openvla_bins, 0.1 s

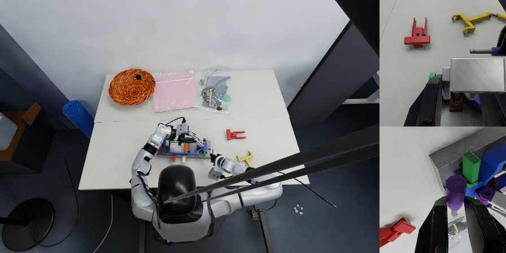R 119 158 1002, -28 -5 96, -89 -36 -28, 14. L 25 60 992, 92 22 32, -4 87 -49, 27. Camera 1046, -2 -49 -87

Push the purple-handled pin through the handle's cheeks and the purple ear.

120 128 128 130 123 125 0 128 128 128 128 128 128 42
